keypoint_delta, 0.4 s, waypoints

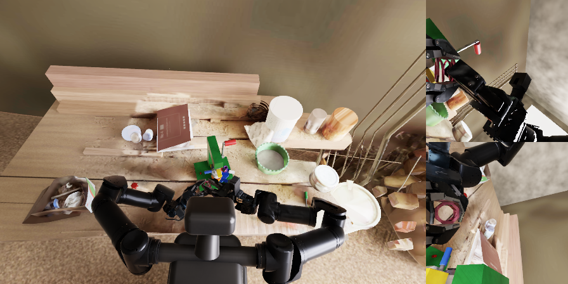R -4 1026 443, -82 20 53, 56 20 80, 36. L -11 1035 446, 78 -44 44, 62 54 -56, 37. Camera 1276, 2 83 56, 100 -2 0

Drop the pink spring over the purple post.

R500499500508503511492497489 L498501499507509493494496505
